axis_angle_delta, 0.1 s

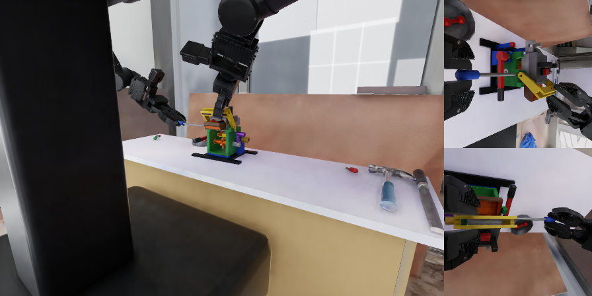R 236 -39 168, 55 55 -63, 73 5 68, 21. L 270 183 105, 7 -85 -52, -100 -7 -1, 16. Camera -368 -459 231, 80 55 -25, 57 -82 0

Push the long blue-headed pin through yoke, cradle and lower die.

right position: 0.1 -0.1 -0.5; rotation: -0.49 -0.72 -0.49 0.2; gripper: 0.0
left position: 0.0 0.0 0.0; rotation: -0.28 0.03 0.96 0.1; gripper: 0.0
